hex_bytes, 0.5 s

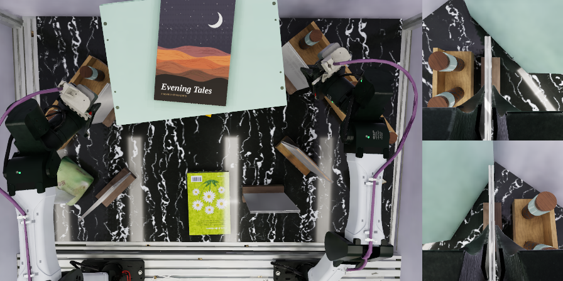R 241 825 103, -55 51 66, 78 3 62, 7. L -283 817 13, 47 65 60, 79 0 -62, 6. Camera 1006, 1 100 -10, 100 -1 0

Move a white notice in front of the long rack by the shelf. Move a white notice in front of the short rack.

78D7E782B8257CD81E83777983A8297BC7AE7D9837
